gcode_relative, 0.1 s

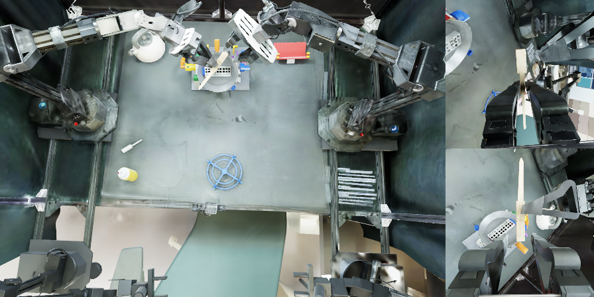R 112 -37 303, 4 59 -80, 44 71 55, 32. L 87 11 282, -20 -82 -53, -27 -47 84, 6. Camera -291 -28 1016, 18 0 -98, 4 -100 0

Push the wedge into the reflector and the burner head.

T1 G91 G1 X-0.2 Y2.2 Z-1.7 A0.0 B0.0 C0.0 S31.8
T2 G91 G1 X0.0 Y0.0 Z0.0 A0.0 B0.0 C0.0 S0.0
